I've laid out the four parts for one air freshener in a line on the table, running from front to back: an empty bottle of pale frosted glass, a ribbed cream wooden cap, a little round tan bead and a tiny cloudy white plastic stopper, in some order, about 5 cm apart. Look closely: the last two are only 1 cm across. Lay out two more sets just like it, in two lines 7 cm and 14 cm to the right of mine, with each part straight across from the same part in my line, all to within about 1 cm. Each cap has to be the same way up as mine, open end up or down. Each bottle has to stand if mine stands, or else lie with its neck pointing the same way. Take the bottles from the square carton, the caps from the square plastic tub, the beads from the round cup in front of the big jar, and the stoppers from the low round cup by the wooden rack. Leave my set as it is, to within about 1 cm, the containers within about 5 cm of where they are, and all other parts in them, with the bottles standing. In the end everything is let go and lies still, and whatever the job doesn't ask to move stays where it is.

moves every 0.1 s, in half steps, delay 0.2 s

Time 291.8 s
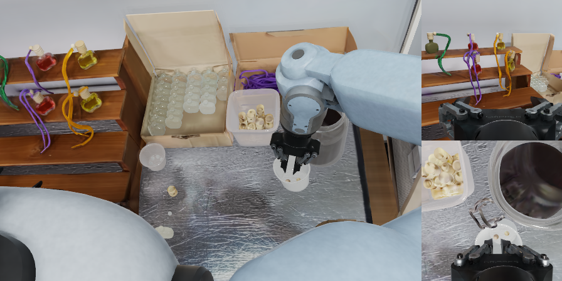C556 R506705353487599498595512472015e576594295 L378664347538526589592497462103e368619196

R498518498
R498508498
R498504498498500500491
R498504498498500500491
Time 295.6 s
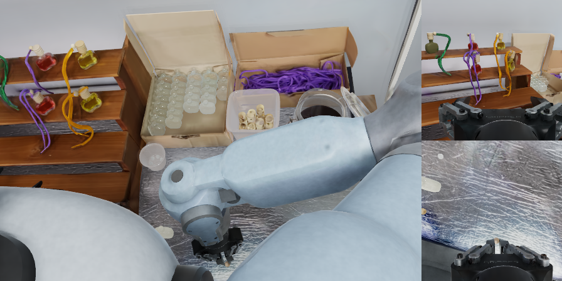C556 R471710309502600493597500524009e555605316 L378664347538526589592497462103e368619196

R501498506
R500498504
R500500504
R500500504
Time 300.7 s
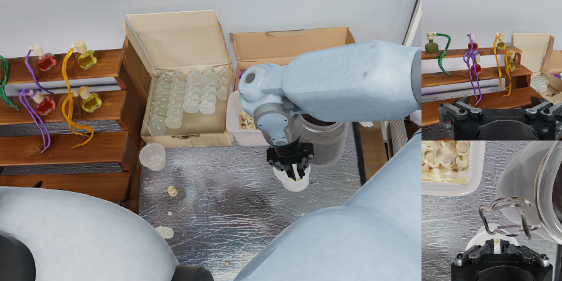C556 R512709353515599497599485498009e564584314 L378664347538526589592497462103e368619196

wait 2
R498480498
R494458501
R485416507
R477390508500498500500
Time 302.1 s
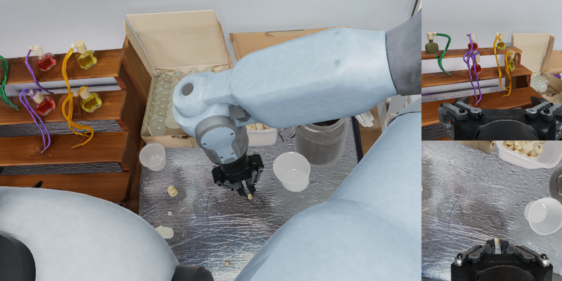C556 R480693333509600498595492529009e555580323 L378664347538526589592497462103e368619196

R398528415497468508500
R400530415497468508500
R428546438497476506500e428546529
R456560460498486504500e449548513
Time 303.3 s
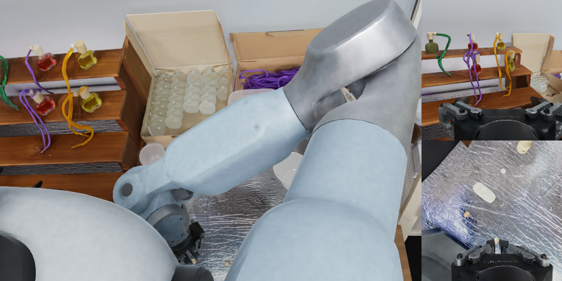C556 R454710311502600497584500555009e533598333 L378664347538526589592497462103e368619196

R500500502500500500508
hold
hold
hold
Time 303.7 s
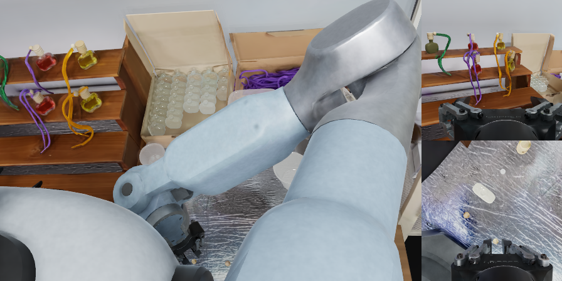C556 R454710311502600497584500555018e533597333 L378664347538526589592497462103e368619196

hold
R500480500
R500460500
R485442533506498503495
R473438563511496507495
R462458596519494510500
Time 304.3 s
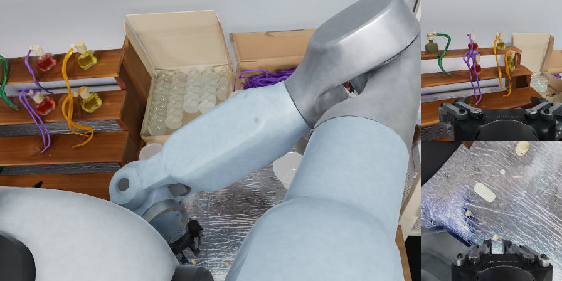C556 R453703312501600498583500556017e533594334 L378664347538526589592497462103e368619196

R456482610521494512500
R454494617521494512500
R453494621523494512500
R455494621523496512500e496508500
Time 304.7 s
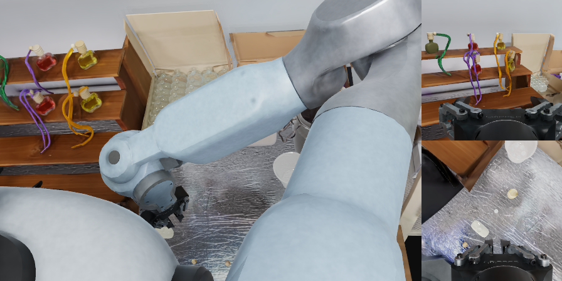C556 R444698333492599512580499560014e533589335 L378664347538526589592497462103e368619196

R454494619521496514500e496512500
R458498610519496512500
R461498604519496510500
R469498581515496509500
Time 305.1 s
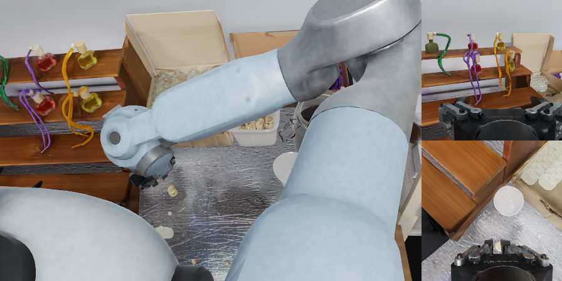C556 R434697357482595527577496563014e532590336 L378664347538526589592497462103e368619196

R479500560510498505500
R491500531
R497500508
hold
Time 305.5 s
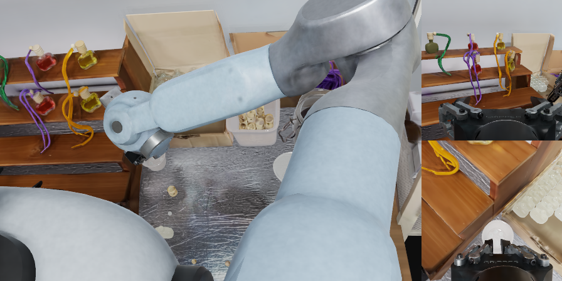C556 R429696370478591534576494565014e530591336 L378664347538526589592497462103e368619196

hold
R495518507496506502500
R491536513492512503500
R488554519494512503500
R486560525496508502500
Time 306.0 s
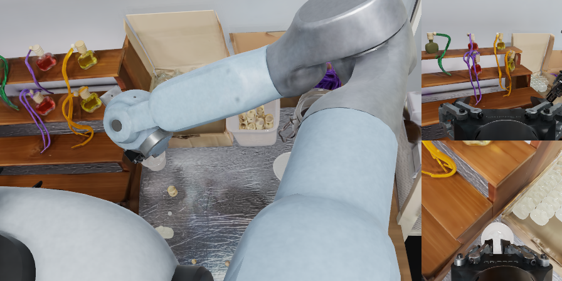C556 R429700371478592532578497562014e528593336 L378664347538526589592497462103e368619196

R492550519
R499532514
R499514508
R500506502
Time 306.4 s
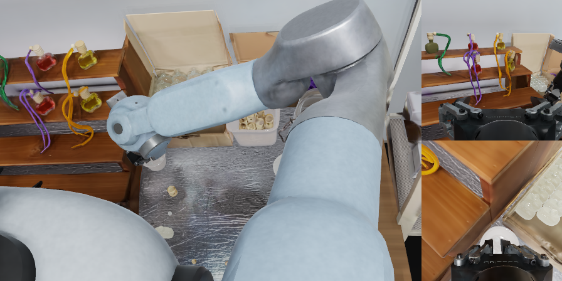C556 R426709374478592532580499560014e524598337 L378664347538526589592497462103e368619196

R500502502500502500486
R498502500500502500486
R498502500500500500493
R498500500500500500495
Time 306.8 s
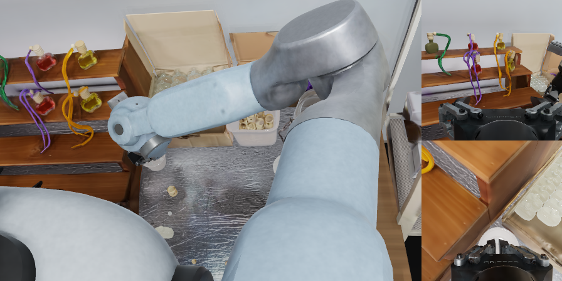C556 R426710375479592532581498559006e523599337 L378664347538526589592497462103e368619196

R500500500500500500495
R500500500500500500495
R503482494
R509464487
R518432476
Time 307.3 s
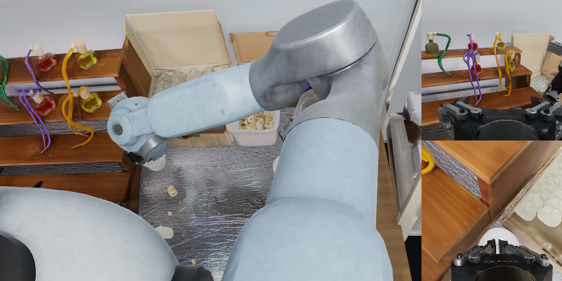C556 R426709374479593531581499559006e524598336 L378664347538526589592497462103e368619196

R525414464502496500495
R540438436502480500495
R558472412500468502495
R575512399496464500495
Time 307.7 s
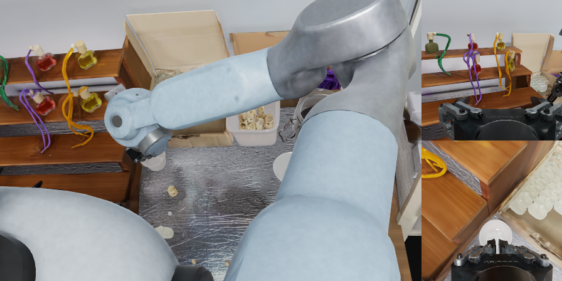C556 R432696367477592532578498563006e533591334 L378664347538526589592497462103e368619196

R573528399496462500495
R573538401498462498495e557458469
R576538403498464498495e546452474
R562538426498472500495
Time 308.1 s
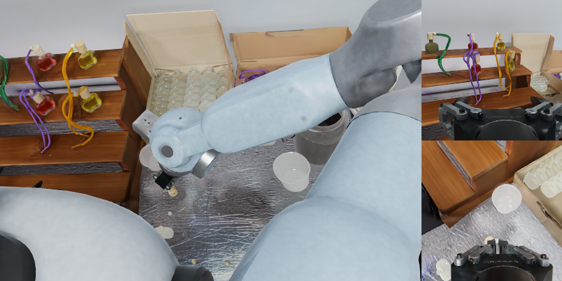C556 R446701348469592523558499582006e548586328 L378664347538526589592497462103e368619196

R547542446498482500495
R522536474498492500495
R509530487e485500511
R500514502e483494514
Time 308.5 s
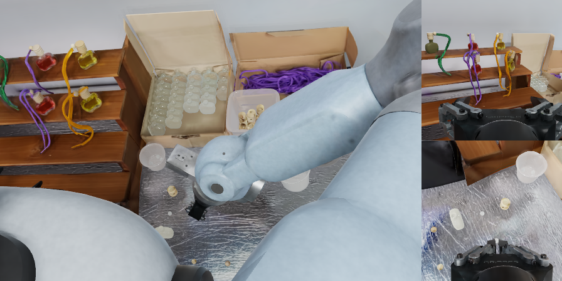C556 R456708336465592517545500589006e553582325 L378664347538526589592497462103e368619196

R502504502
R500498504
R502498504
R502498504
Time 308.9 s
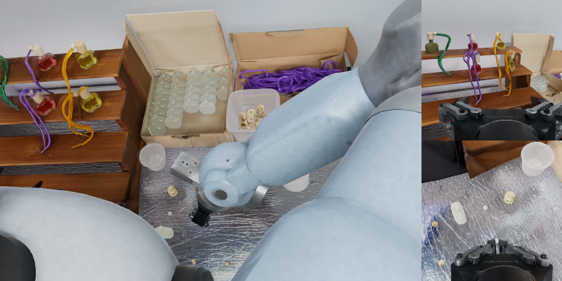C556 R455710336465592517545501589006e552582326 L378664347538526589592497462103e368619196

hold
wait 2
R500500500500500500514
R500500500500500500508
R500500500500500500505
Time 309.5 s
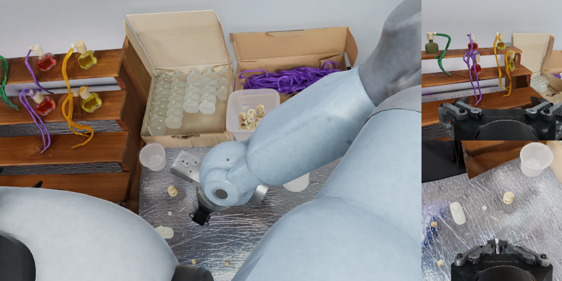C556 R456710336465592517545500589008e552582326 L378664347538526589592497462103e368619196

hold
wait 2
R502478500
R504456500500498500500
R473452537500484500500
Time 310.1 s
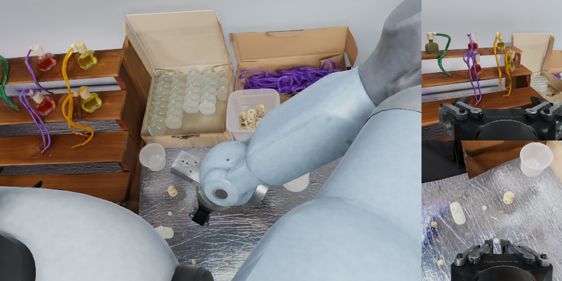C556 R456709336466592517545500589014e551580326 L378664347538526589592497462103e368619196

R444458573502470502500
R430466613506466501500
R430478619504466500500e406456551
R428480619504466502500e402468547
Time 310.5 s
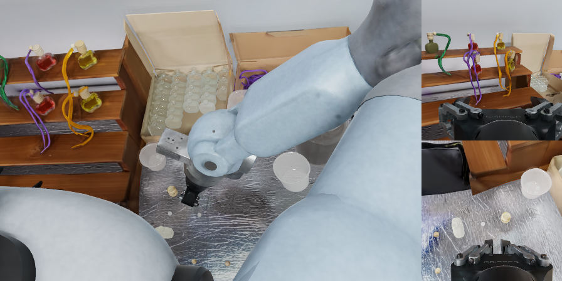C556 R447700346462592509528502596014e544573330 L378664347538526589592497462103e368619196

R434482618504468502500
R452488593504476500500
R462488574504484500500
R483494538502494500500e486516505
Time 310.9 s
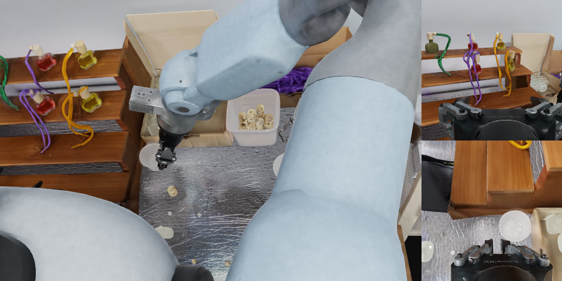C556 R433697366459591501504501600014e529568338 L378664347538526589592497462103e368619196

R493498517e506516499
R500504496
R498502496
hold
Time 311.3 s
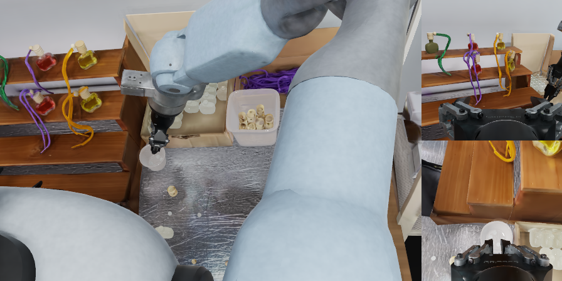C556 R431696371460591501501500600014e525570339 L378664347538526589592497462103e368619196

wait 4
R492518499
R484536499
R476554500
R474562502e482570504
R480548502e492564501
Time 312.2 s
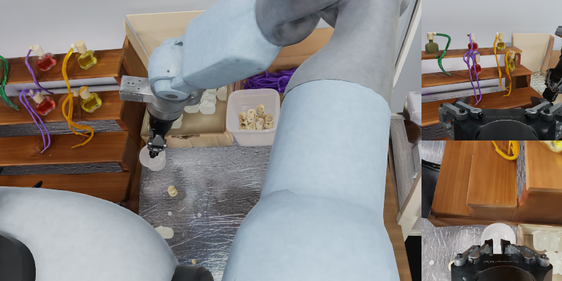C556 R428702370459591501501500600014e523575340 L378664347538526589592497462103e368619196

R484530499
R490510505
R496504502
R498500502500498500486
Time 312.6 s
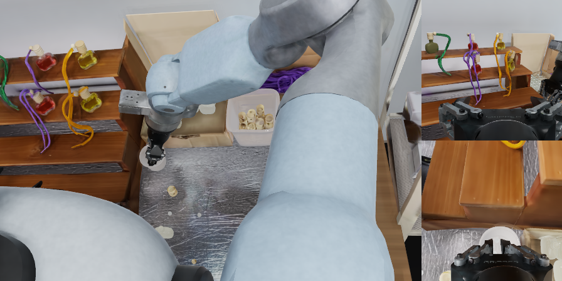C556 R425710370460591500501500600014e520583340 L378664347538526589592497462103e368619196

R498502500500498500486
R498502500500500500493e506512497
R498502500500500500495e508512497
R498500500500500502495
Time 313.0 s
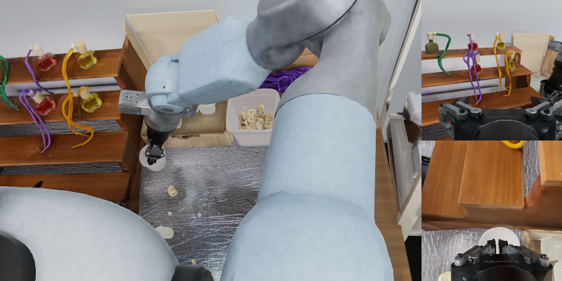C556 R425710371460592500500500600006e520584340 L378664347538526589592497462103e368619196

R500500500500500500495
hold
hold
hold
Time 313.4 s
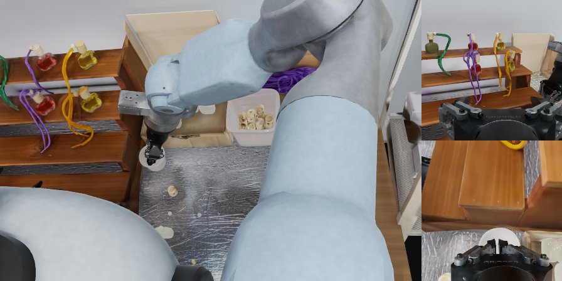C556 R425710371459591500501500600006e521585340 L378664347538526589592497462103e368619196

hold
R508482501
R516464501
R532432499
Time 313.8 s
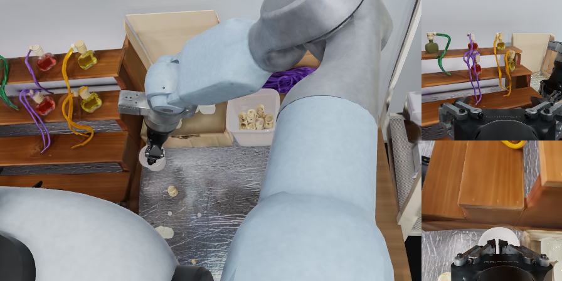C556 R425709370460592500501500600006e523582339 L378664347538526589592497462103e368619196

R541412492500502502495
R565434466500512502495e591458466
R581466439500520502495e606478452
R586504410498524500495
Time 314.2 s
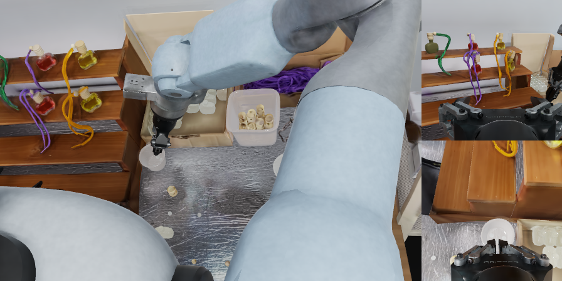C556 R435695370460591503506499600006e534576335 L378664347538526589592497462103e368619196

R580520406498524500495
R579530401496524502495
R581530400496526502495e575506441
R578528403498526502495e567500440
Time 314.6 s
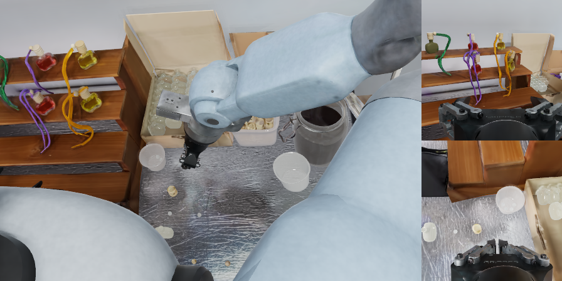C556 R454698354461591511525499597006e554575324 L378664347538526589592497462103e368619196

R580526406498524500495
R561532424496520500495
R543538442498514500495
R520532472500508502495
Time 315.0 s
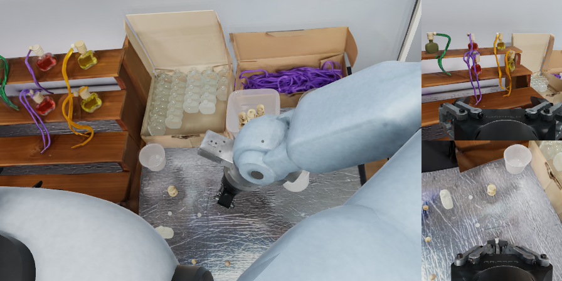C556 R471705338464592517542499591006e566577313 L378664347538526589592497462103e368619196

R505528486
R498514502e489500513
R498506502e491494513
hold
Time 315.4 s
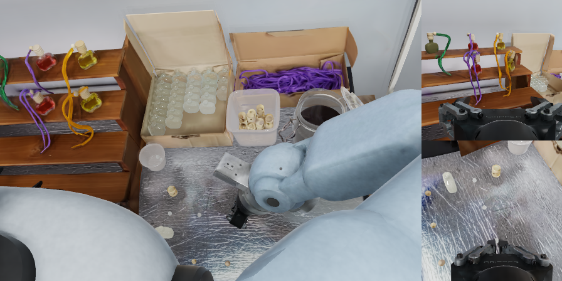C556 R473710334463591518545500589006e569581309 L378664347538526589592497462103e368619196

hold
hold
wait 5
R502500500500500500514
R502500500500500500508
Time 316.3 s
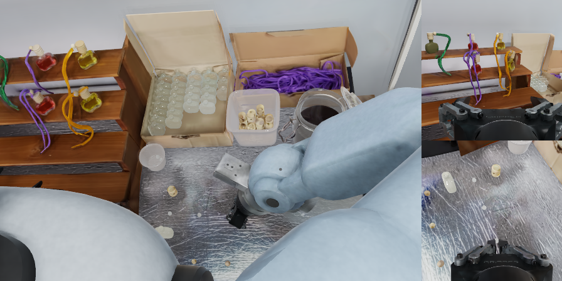C556 R473710334463591519545500589006e568580311 L378664347538526589592497462103e368619196

R500500500500500500505
hold
hold
hold
